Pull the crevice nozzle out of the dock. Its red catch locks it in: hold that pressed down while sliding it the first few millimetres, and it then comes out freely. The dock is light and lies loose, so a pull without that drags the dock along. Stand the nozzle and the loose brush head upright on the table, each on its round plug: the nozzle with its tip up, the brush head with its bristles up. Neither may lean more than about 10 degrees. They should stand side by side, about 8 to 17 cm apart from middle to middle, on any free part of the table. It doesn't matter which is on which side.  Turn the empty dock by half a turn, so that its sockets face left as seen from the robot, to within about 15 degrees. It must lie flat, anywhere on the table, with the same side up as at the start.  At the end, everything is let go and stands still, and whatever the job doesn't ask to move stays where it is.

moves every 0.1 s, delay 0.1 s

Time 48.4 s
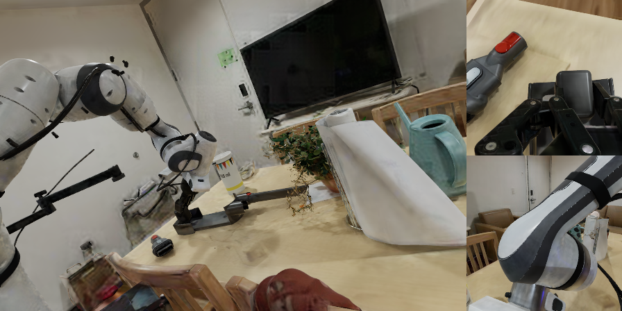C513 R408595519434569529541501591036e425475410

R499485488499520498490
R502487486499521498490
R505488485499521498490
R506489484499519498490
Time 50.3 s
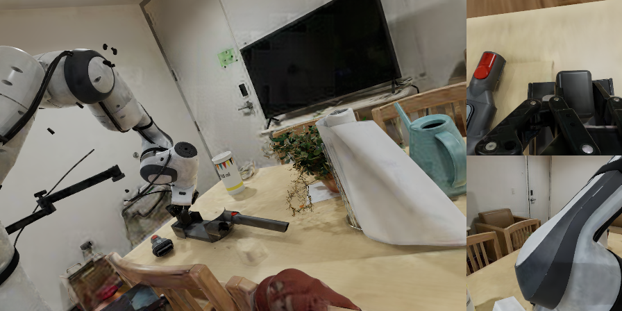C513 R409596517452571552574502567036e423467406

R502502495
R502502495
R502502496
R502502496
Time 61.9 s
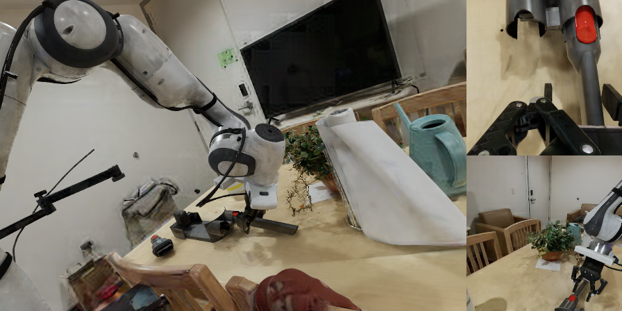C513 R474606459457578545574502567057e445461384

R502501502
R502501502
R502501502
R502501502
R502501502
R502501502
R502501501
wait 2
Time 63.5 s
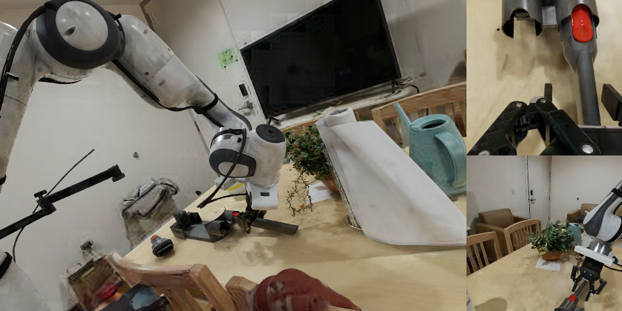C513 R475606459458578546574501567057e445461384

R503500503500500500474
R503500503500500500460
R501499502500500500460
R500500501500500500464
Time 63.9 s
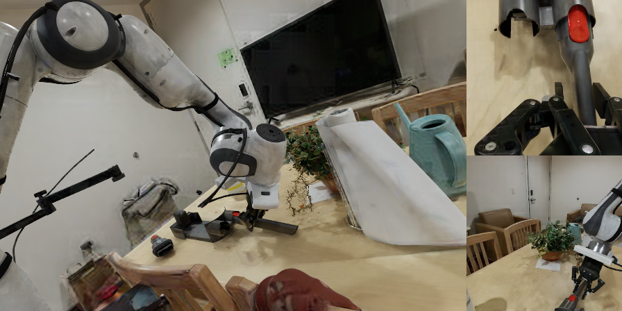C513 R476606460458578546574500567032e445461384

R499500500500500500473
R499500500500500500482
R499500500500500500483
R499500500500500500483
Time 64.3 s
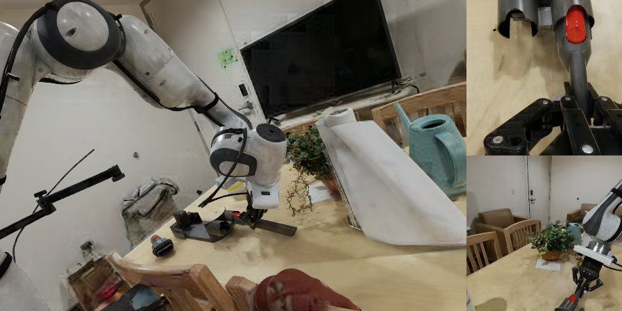C513 R476606460458578547575500567017e446461384

R499500500500500500484
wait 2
R501499497
R504499495
R510498488
R515496481
R520489475
R522481472
R517468473497499501490
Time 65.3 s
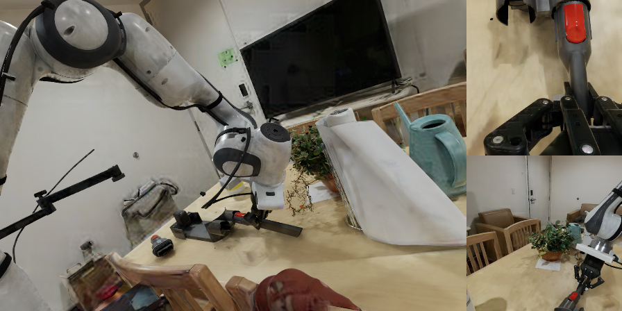C513 R480606456460578548576499565017e446461382

R511457475494499500490
R503454475487502498490
R494456473480505496490
R485465470472508494490
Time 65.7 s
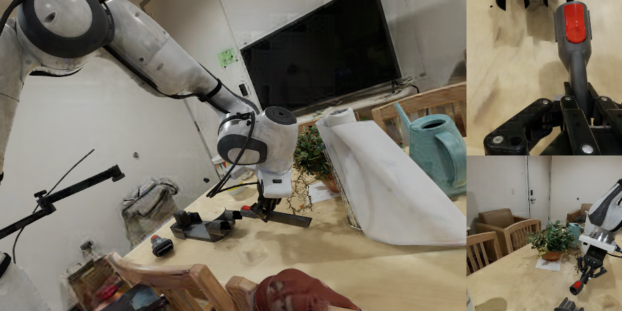C513 R487598451463582544577500564017e444457380

R483473468468510491490
R483480467465512488490
R485483465464513487490
R488484464465513487490
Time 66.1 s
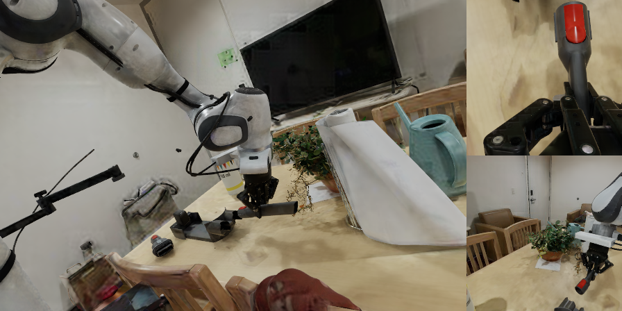C513 R485593444473594520582512556017e432449383

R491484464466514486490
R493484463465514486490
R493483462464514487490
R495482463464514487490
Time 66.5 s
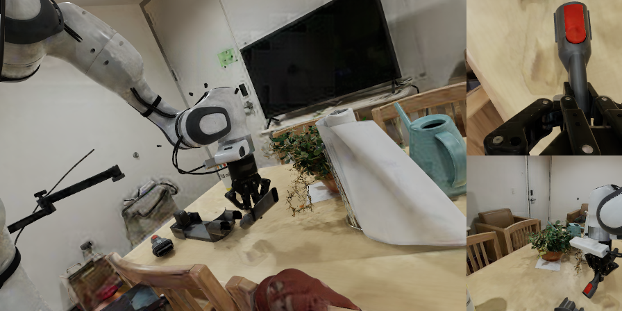C513 R481591436487598488590517541017e421446389

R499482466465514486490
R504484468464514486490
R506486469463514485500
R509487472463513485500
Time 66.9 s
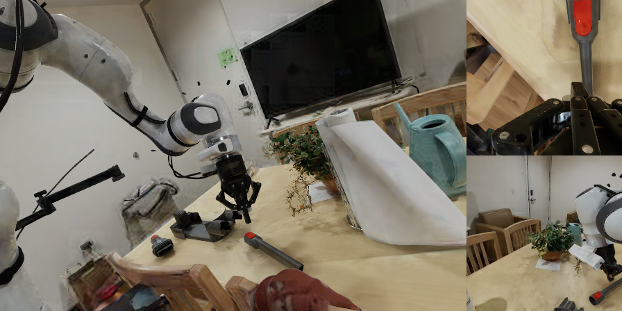C513 R477587427494590458596518523000e414448395

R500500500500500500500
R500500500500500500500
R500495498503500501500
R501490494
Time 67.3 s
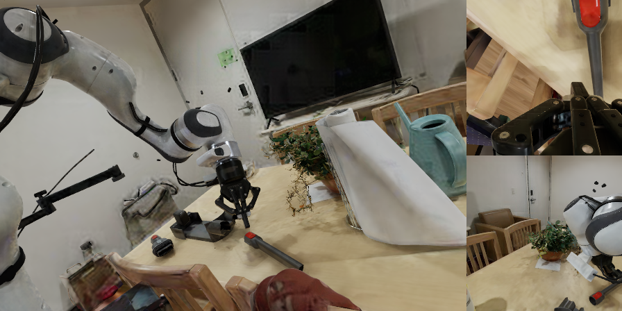C513 R476589425495584447597516517000e412453401

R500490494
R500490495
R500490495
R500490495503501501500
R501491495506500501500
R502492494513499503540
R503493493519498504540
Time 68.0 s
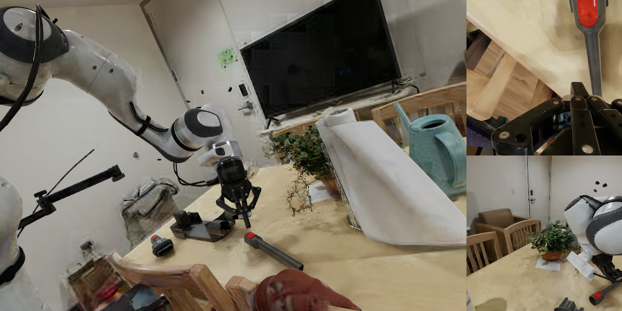C513 R477589425495586449597516518001e413452400

R503493492527497506540
R502492491533496507540
R500491491536496508532
R499490490537495507524
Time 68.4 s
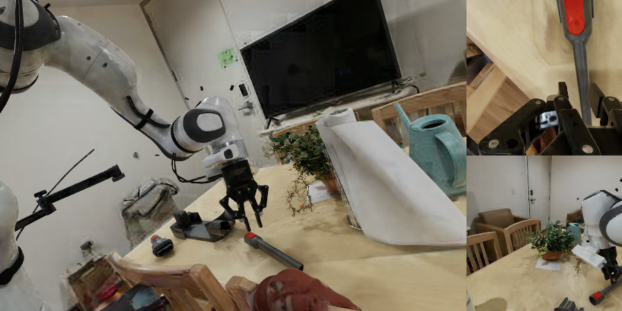C513 R480592426492596472595516526032e417447392

R499489491538495507516
R499490492538494506507
R500491492537494506500
R502492492537493505500
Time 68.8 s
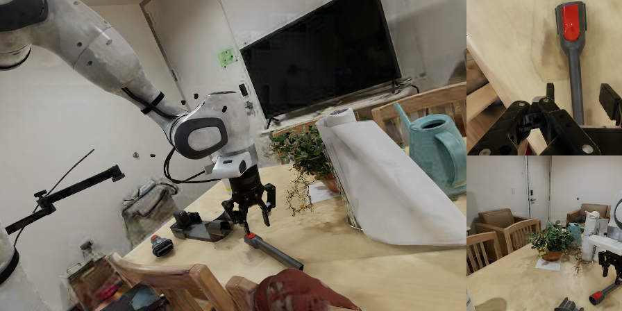C513 R482593425483598510593512535053e424442380

R503492494533494504500
R503492496529494503500
R499492500522495504500
R497494503517495504500
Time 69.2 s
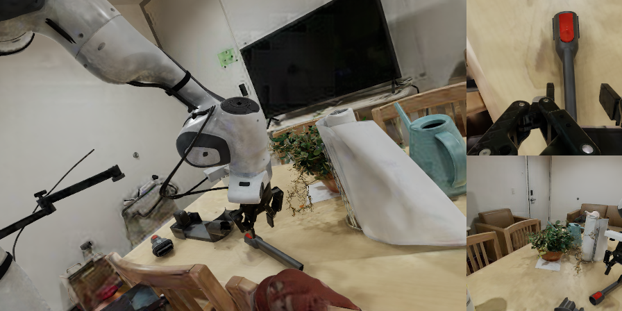C513 R484593422478589541591503542053e432441370

R496495505510496503500
R496496507506497502500
R497496508504498502500
R498495507503499502500
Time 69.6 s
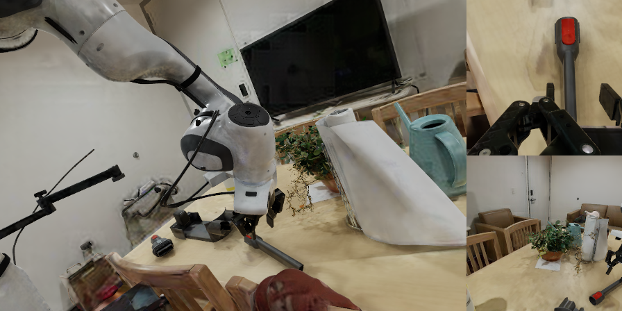C513 R483592422476584548589500545053e434442368

R499495505503499502500
R500496504502500502500
R500496504502500502500
R500496504502500502500
R500496504502500502500
R499496503502500502500
R499496503502500502500
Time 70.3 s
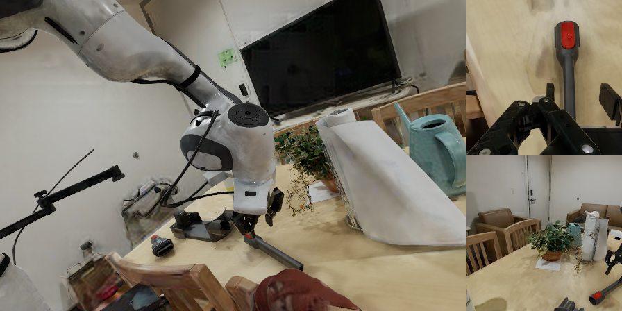C513 R483592423476584549589500545053e434442368

R500497501
R500498500
R500498500
R500498500
R500498500
R500498500
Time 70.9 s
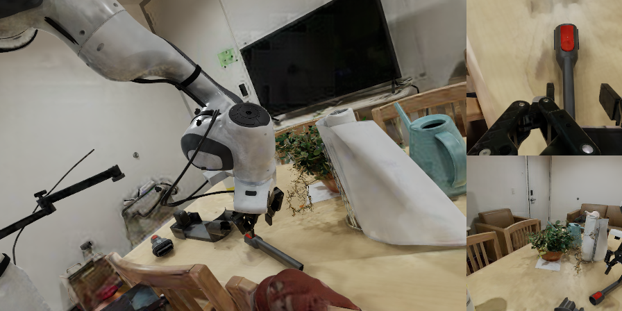C513 R483592423475583549589500545052e434442368

hold
hold
hold
hold
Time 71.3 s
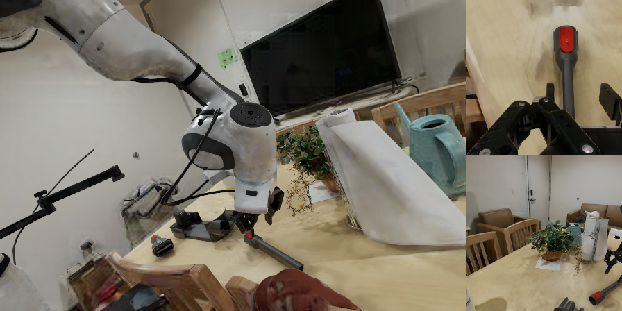C513 R483591423475583550589500545052e435442367

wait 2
R500506502
R500512505
R498523511
R496533517
R495536517
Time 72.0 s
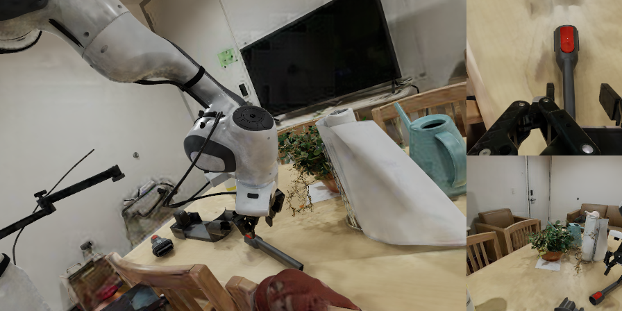C513 R483593424474582551589501545052e436443369

R497537514
R500534508
R502530504
R503526502
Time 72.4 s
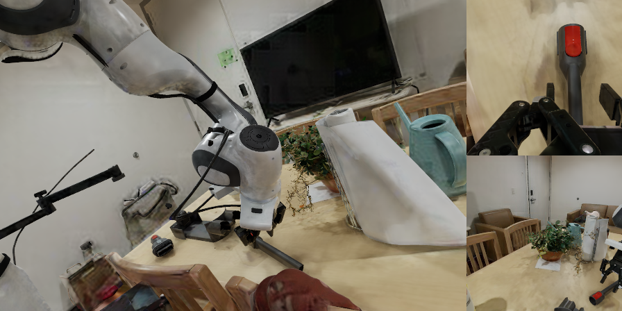C513 R480602428472581551589502545052e441449372

R503523501
R503516501
R503511501
R503505501
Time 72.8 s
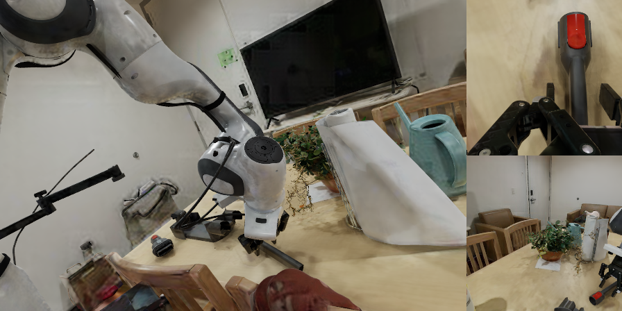C513 R480608428472581551589502546052e444453374

R503502501
R502501500498501498460
R502500500498501498460
R501501499498501498460
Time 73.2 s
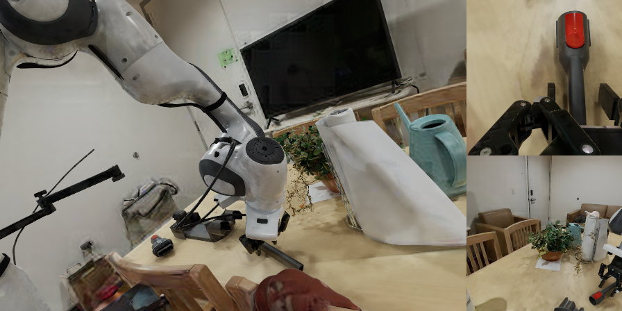C513 R481608428472581551589502546046e444453374

R501501499498501498460
R501501499498501498468
R501501499498501498477
R501501499498501498484
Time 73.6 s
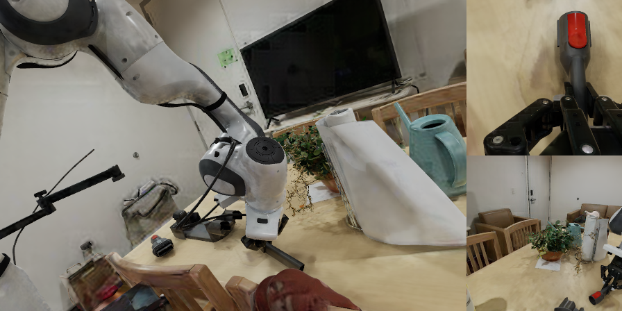C513 R481608428472581551589502546017e444453374

R501501499498501498484
R500501499498501498484
hold
R499495498
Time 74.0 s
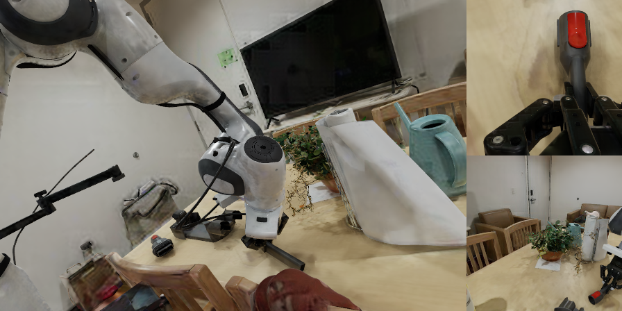C513 R481608429474582551589501546017e444453374

R498489497
R498475497
R497460496497501500490
R495452493490502499490
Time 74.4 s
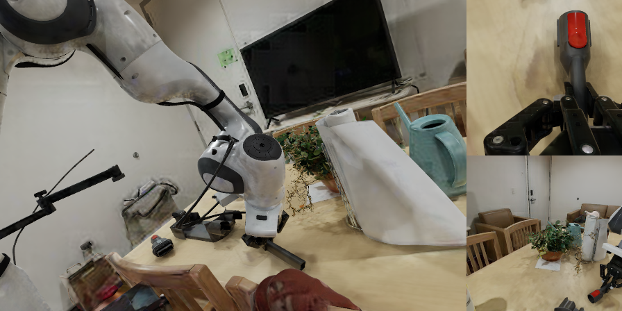C513 R483606429475582551589500545017e443452374

R491449490484504498490
R488458487475506495490
R485468486469507493490
R484477485466508493490
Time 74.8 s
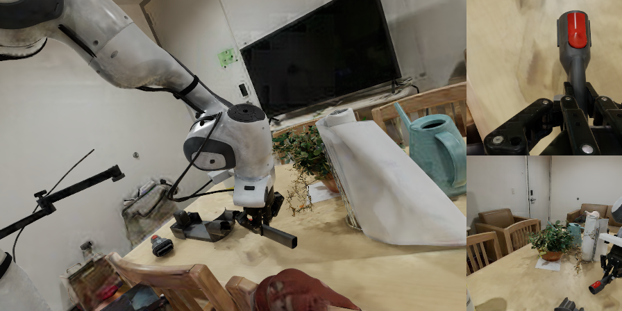C513 R484595428479590537591504541017e433444374

R485483484465509492490
R489486482464510491490
R492487480464510491490
R493487480463511492490
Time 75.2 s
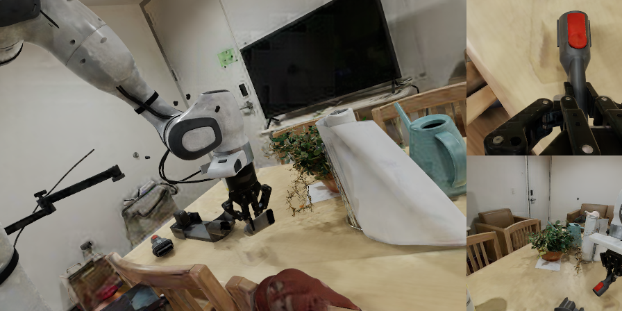C513 R481591425489599504594509532017e421440379

R497485481463511492490
R503486482461511491490
R507487483460510490490
R510489485460510490490
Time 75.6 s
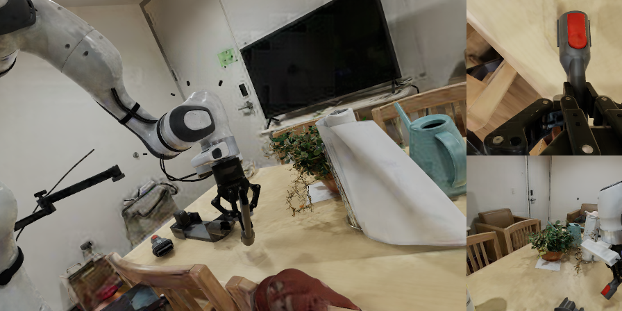C513 R476587421494595470597512519017e413442387

R512490486460509489490
R513490488462508489490
R514490489464507490490
R514490491469505491490
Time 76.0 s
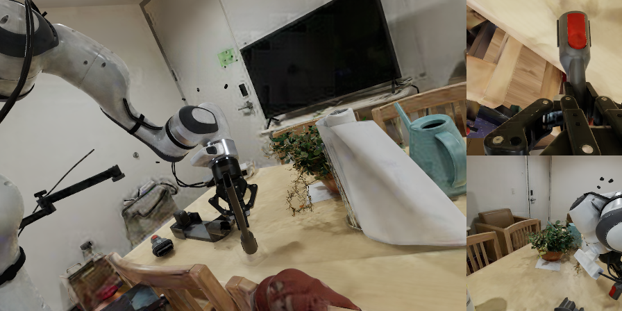C513 R475584417496579439599509506017e411451399

R514490493473504492490
R513492494479503493490
R512494496483502494490
R511498497487501495490
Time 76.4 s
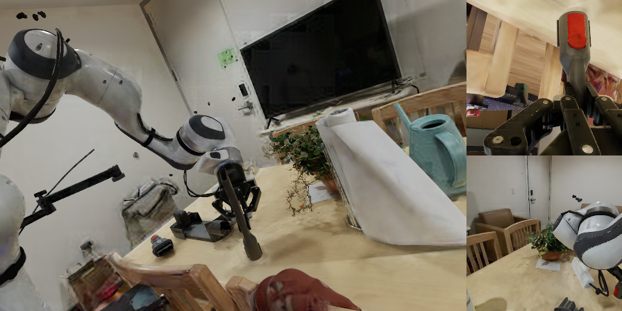C513 R476585416497564423600505500017e410462408

R509501497490501495490
R508503497493500496490
R506505497494500497490
R503504496495500497490
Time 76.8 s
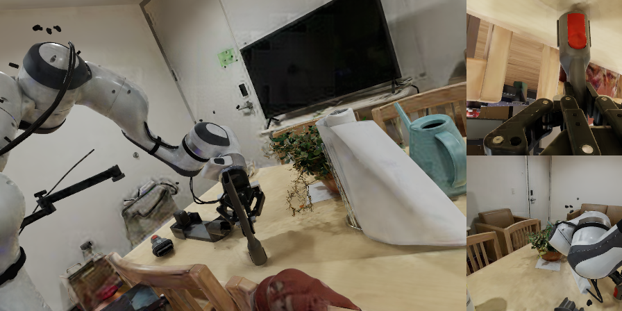C513 R477588415498559419600503499017e411468412

R502504497496501498490
R501502497497501498490
R500501499e493507506
Re493507505
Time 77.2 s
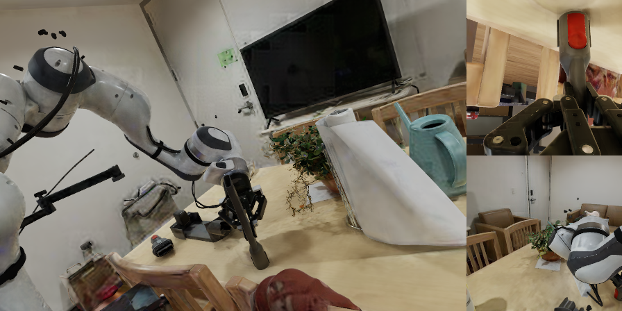C513 R477590414498557418600502499017e411470413

hold
hold
hold
hold
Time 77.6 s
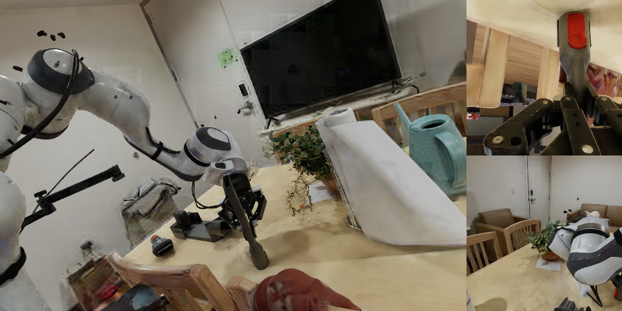C513 R477590414498557418600501499017e410471414

R501501498
R501501498
R501501498
R501501498
R501500499
R501499499
R501499499499500500540
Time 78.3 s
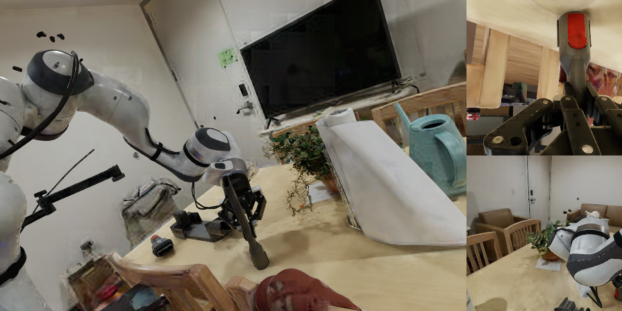C513 R477590414498557418600501499017e409471414

R501499500499500500540
R501499500499500500540
R501497500499500500537
R502494506499500500529
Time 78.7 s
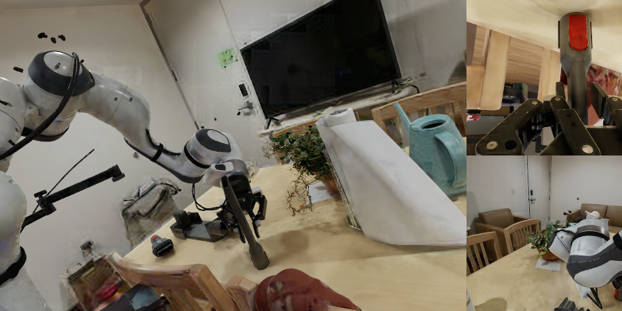C513 R477591414498556417600501498038e409472414

R502490511500500500520
R502484524500500500512
R501479533
R497475542503499501526
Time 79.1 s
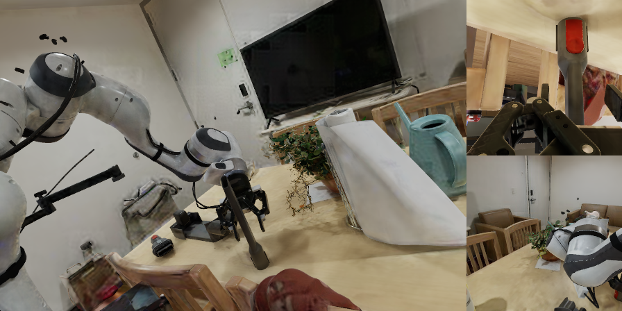C513 R477590417498557418600500498062e409472415

R493475548506498503526
R483478544515496505524
R474480538522495508515
R465482531532493510507
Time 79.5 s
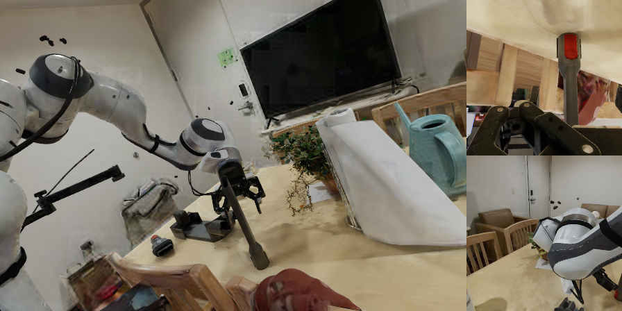C513 R475586431500564423600501501085e408471414

R457482524539492512500
R450481517543492513500
R444479513544492514500
R440479511544491514500
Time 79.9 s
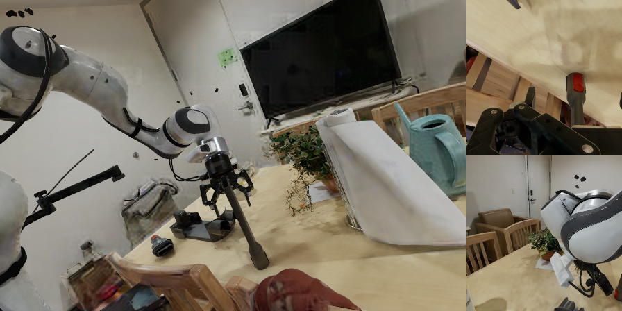C513 R468585443498587451599508510088e405456404

R439480511545490514500
R440483511543490513500
R442484511541491511500
R442489512537491509500
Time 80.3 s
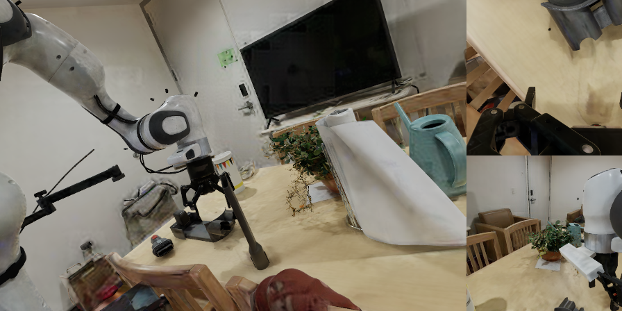C513 R452584451487599493596515523088e405440389

R441493514535491507500
R441497516532492505500
R444499517529492504500
R461497511520493502500
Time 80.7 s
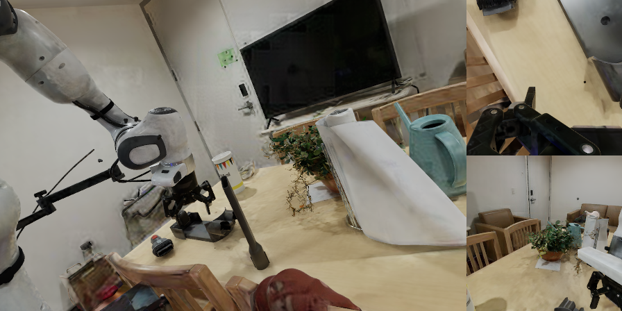C513 R434585458476593527593514534088e405436382

R461498514521493502500
R458501519524493503500
R451505524526493504500
R446509527525493504500
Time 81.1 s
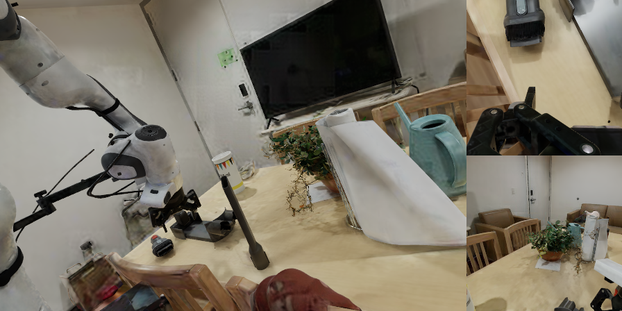C513 R421586464471584546591509540088e405437383

R446513532522493504500
R449514536520494504500
R455514537516495503500
R459514535513495502500
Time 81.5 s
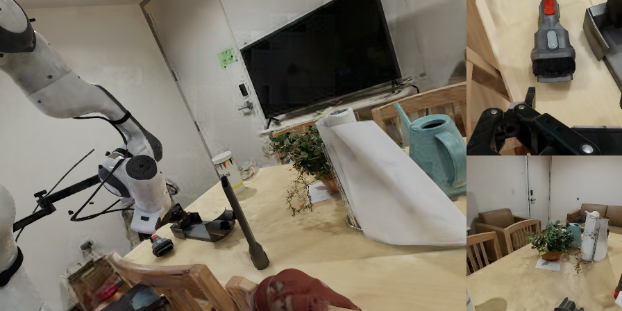C513 R404591471465571561589504545088e405441389

R469510528509496501500
R477506523507497501500
R487501516505498500500
R493497511504498500500
